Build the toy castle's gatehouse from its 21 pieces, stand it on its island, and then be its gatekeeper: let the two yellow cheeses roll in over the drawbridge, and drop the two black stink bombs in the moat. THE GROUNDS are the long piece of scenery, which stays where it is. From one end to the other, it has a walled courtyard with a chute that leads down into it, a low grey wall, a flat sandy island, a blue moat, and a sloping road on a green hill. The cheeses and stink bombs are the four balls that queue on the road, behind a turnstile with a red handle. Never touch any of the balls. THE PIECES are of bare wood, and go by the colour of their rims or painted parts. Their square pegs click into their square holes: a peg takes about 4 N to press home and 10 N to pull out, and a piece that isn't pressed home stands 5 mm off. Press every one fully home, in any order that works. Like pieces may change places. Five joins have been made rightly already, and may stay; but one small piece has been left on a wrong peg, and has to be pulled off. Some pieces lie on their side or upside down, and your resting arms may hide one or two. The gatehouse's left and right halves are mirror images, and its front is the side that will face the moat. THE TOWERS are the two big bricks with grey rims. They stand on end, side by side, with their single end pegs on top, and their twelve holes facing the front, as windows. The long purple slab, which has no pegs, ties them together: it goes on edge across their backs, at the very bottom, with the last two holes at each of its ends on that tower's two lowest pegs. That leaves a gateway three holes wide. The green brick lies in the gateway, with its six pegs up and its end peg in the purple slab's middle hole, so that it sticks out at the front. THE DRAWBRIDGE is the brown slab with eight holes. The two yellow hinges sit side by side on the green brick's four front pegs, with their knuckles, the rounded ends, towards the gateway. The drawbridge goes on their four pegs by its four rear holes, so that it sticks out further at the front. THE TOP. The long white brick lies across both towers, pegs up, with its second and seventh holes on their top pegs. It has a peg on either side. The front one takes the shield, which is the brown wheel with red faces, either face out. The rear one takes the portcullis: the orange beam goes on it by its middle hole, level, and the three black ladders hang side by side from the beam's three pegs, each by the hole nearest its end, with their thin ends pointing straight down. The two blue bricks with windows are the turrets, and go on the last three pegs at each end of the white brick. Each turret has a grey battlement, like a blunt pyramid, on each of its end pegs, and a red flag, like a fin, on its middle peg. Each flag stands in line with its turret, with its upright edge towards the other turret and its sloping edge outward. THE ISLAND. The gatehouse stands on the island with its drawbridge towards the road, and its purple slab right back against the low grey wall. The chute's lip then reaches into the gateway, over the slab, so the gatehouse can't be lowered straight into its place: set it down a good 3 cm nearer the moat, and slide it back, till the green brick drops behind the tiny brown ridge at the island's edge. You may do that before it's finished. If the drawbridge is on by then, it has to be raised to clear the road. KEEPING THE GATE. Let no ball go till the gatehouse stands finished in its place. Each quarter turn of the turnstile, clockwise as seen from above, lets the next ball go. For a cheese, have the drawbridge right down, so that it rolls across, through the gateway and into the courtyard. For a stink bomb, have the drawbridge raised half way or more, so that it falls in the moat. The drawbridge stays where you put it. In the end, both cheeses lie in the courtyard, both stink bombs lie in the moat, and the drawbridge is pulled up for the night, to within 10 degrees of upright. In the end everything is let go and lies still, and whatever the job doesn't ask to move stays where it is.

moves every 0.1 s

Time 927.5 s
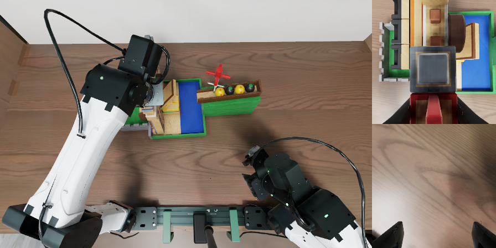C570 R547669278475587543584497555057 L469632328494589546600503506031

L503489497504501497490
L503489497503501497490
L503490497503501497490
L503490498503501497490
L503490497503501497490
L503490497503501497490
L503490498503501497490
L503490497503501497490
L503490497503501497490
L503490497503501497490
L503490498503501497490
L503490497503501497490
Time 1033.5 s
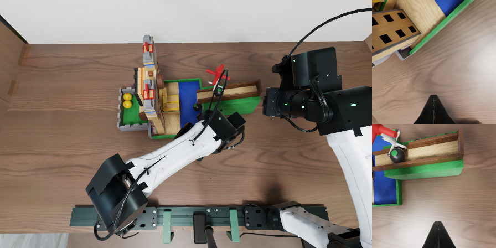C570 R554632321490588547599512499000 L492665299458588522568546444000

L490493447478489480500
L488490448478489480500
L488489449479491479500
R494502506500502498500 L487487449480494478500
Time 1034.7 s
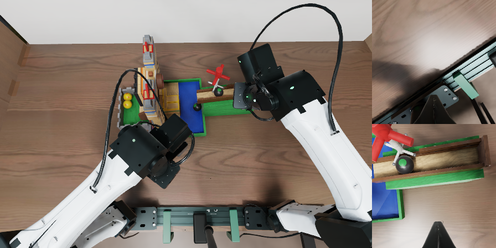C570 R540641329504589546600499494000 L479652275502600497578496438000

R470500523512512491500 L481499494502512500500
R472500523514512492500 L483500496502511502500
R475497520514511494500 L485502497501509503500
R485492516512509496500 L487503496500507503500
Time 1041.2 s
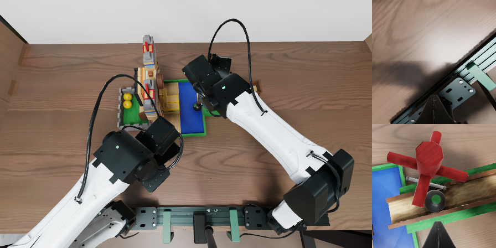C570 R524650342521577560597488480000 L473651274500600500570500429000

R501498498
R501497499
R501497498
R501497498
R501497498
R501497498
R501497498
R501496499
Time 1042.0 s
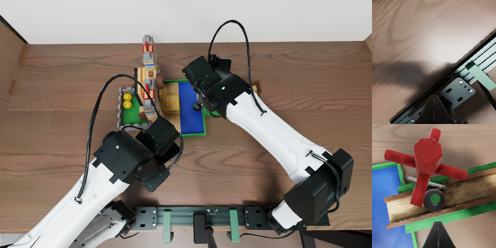C570 R524651342522578559597488480000 L473651274500600500570500429000

R500495499
R500495499
R500495499
R500495499
R500495499
R500494499
R500495499
R499497499
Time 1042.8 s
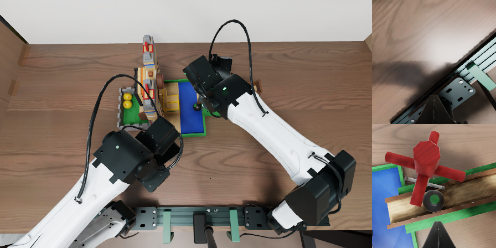C570 R524650342522577560597488480000 L473651274500600500570500429000

hold
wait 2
R500503503
R501507506
R503512509
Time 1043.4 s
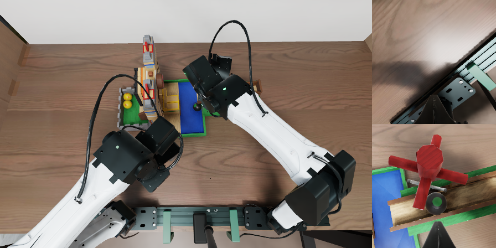C570 R524650343520576562597490480000 L473651274500600500570500429000

R506518511
R507519511
R507520510496499498500
R500521509496499498500
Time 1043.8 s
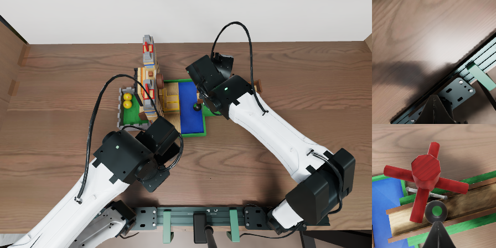C570 R525651346520575563597492478000 L473651274500600500570500429000

R493524508495498498500
R486523508495498497500
R482518510496498498500
R479509514
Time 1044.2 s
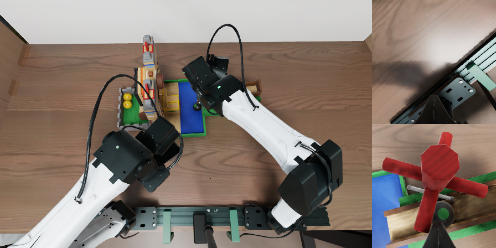C570 R523656348522576561597489479000 L473651274500600500570500429000

R478503515
R480503518
R482503520
R486503522
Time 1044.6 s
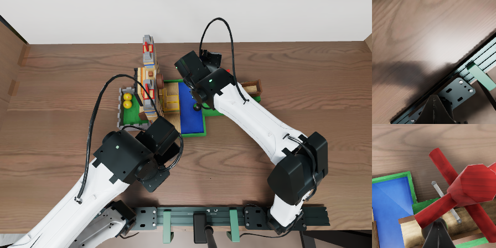C570 R518656352521576561597489480000 L473651274500600500570500429000

R488503524
R492504518
R495504517
R496504517
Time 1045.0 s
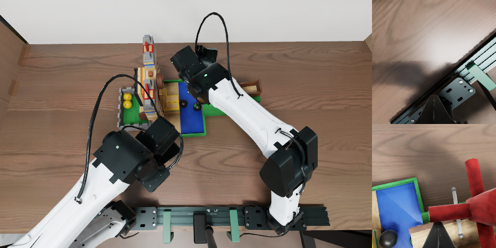C570 R515656356521576562597490480000 L473651274500600500570500429000

R497504515
R499505512
R500505509
R500505509
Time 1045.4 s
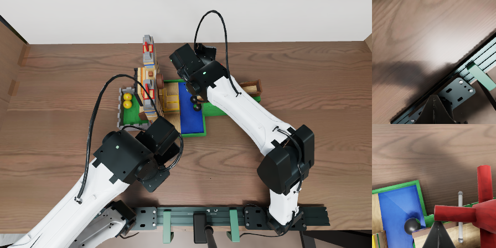C570 R515656357521576562597490479000 L473651274500600500570500429000

R500507506
R500508503
R500509500
R499510497
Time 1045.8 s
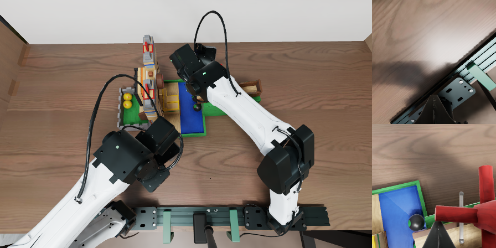C570 R515656357521576562597490479000 L473651274500600500570500429000

R500510494
R501507494
R500502496
R498498498
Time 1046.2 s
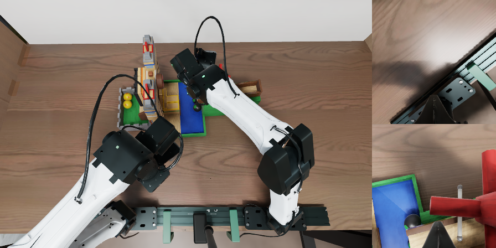C570 R516660355522577560597488480000 L473651274500600500570500429000

R498496499
R498497499
R498497499
R498497499
R498497499
R498497499
R498497499
R499497499
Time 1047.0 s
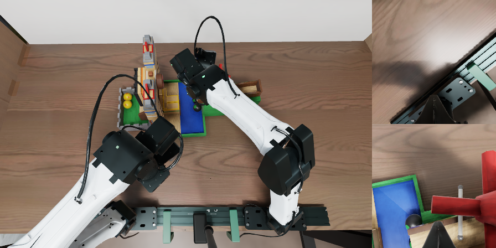C570 R515659355522577561597488480000 L473651274500600500570500429000

R499498500
hold
hold
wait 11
R498494495 L500500500500500500540
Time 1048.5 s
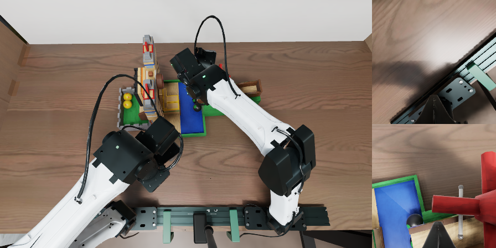C570 R515659355521577561597489480000 L473651274500600500570500429009

R497488490 L500500500500500500540
R494476482 L500500500500500500540
R491463478 L500500500500500500531
R492461485504501503500 L500500500500500500520
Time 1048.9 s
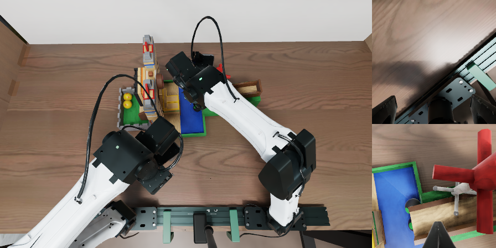C570 R513655348522579557597486482000 L473651274500600500570500429067

R504466488501496507540 L500500500500500500506
R518475486496491508540
R526486482493484509540
R529495482492480509531
